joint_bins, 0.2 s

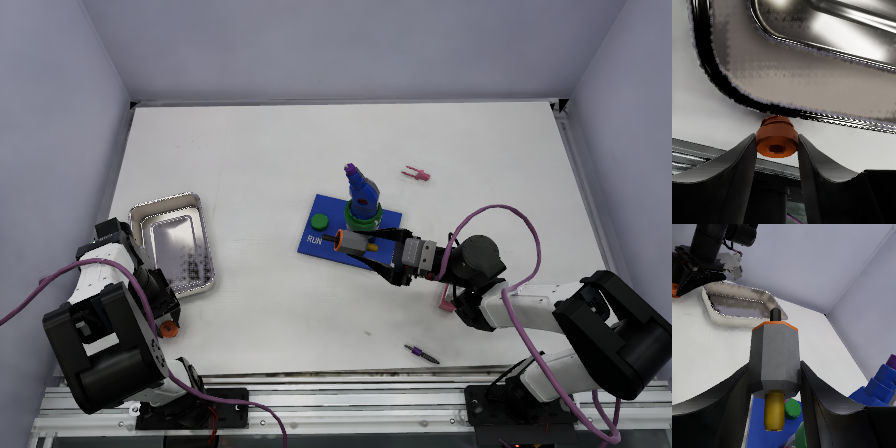R joints 37 82 22 74 -42 -22, 233 -1 216, 17 97 17, 84 -24 49, 38. L joints 26 80 42 -52 0 -7, 153 375 32, -2 -1 -100, 54 -84 0, 34. Camera -155 47 969, 50 -1 -87, -1 -100 1

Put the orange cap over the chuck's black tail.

128 128 128 128 128 128 0 126 123 140 110 150 116 0
